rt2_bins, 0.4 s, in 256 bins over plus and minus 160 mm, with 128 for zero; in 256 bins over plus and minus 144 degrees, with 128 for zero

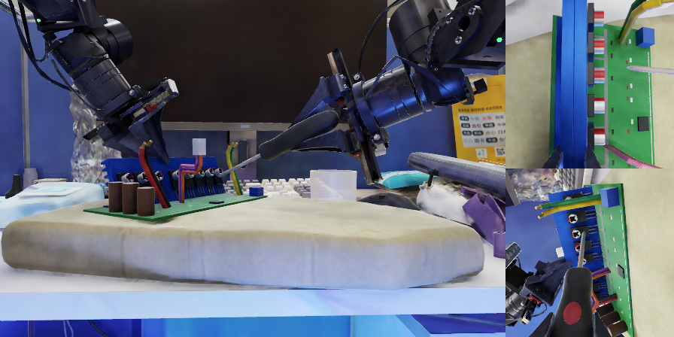R 431 -68 142, 48 81 -35, -34 -20 -92, 26. L 484 124 111, 29 -53 -80, -50 -79 34, 16. Camera -36 -10 123, 100 0 -5, 0 -100 0

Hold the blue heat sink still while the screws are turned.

0 131 133 126 164 183 124 255 128 128 128 128 128 128 255
